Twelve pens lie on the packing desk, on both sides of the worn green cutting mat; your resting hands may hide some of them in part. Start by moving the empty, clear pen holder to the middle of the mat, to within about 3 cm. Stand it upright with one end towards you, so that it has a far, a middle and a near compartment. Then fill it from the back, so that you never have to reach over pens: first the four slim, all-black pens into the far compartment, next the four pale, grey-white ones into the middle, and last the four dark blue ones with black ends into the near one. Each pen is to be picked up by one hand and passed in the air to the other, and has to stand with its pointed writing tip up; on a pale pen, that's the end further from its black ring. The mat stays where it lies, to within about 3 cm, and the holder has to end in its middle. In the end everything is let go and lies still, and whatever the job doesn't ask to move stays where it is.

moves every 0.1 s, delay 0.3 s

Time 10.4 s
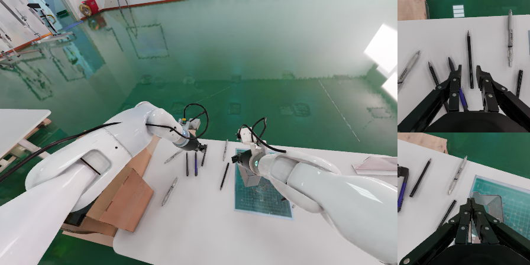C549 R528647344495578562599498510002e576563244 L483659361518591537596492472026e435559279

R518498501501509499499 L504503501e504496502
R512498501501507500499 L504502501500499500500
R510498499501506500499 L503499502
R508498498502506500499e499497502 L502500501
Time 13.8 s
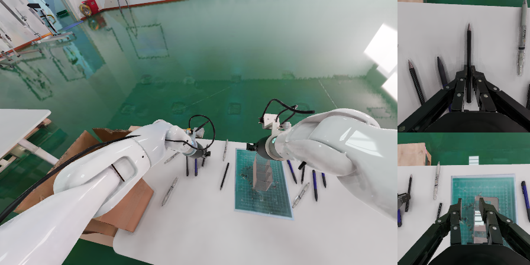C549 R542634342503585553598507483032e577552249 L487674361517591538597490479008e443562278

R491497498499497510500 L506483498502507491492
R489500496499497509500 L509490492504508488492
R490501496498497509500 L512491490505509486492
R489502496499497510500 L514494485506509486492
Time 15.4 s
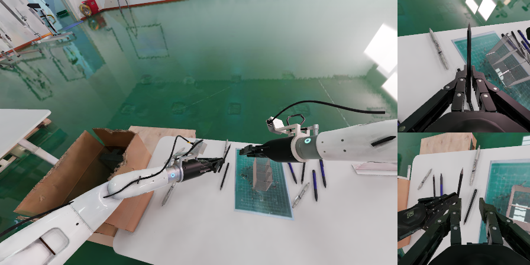C549 R529634337458578546588548499032e590556239 L511654341571552548569466436008e409583249

R498502499500499502500 L506496491503498498493
R497501500 L506499490502499498493
R497501499500500502500 L504499492503500499493
R496500498 L503499493502499498493
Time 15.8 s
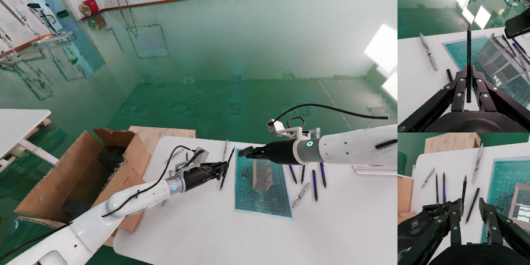C549 R528634336455576546586551501032e591557237 L515652336573545551567467433008e410589240

R498500499500499502500 L504499493
R498500500 L504498493501499499493
R498501498 L503498494503499499493
R496501498 L502501495
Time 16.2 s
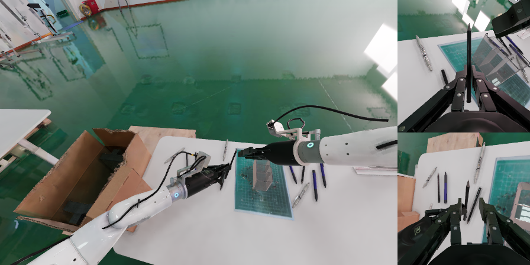C549 R527635336453575546585552502032e591558237 L517652333574541553567469432008e410591235

R498500499 L500502497
hold
hold
L499502499
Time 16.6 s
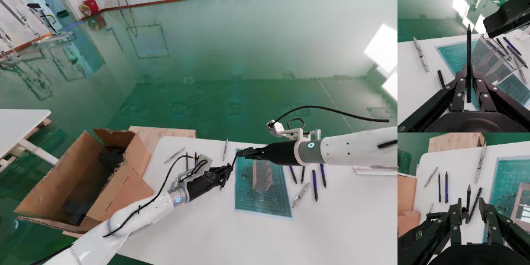C549 R527635336452575546585553502032e590558237 L518651331574539555567470432008e411593231

L499502499
hold
hold
hold
hold
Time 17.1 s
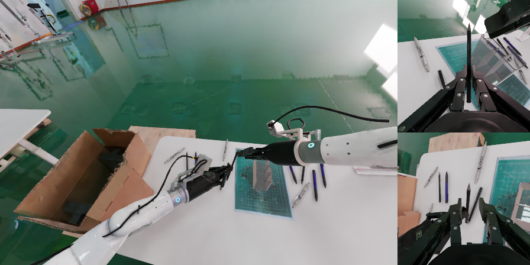C549 R527635336452575546585553502032e590558237 L518651331574539555567470432008e411593231

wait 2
R494508505500500501500
R488515510500501502500
R486516510
R488514510
R492509507500500500485
R495505504500500500485
R498502503500500500473
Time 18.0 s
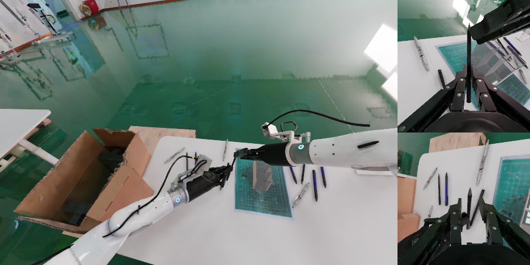C549 R523640339451574546584554501032e586560240 L518651331574539555567470432008e411593231

R499500502500500500481
R500499502501500500492
R501499502501500500493
R501499501500500500493 L501500499500500500521
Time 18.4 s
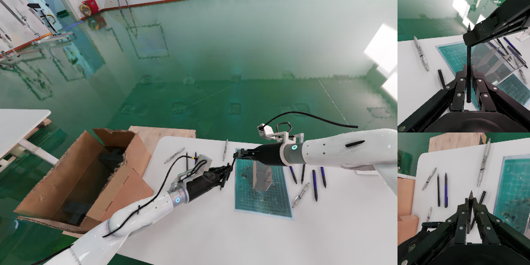C549 R521643340451574545584555501008e582561241 L518651331574539555567470432008e411593231

R501499501500500500493 L500499499500500500521
L495494498498501501517
L489490497496502502505
R504494504505498499493 L485493505495504505500
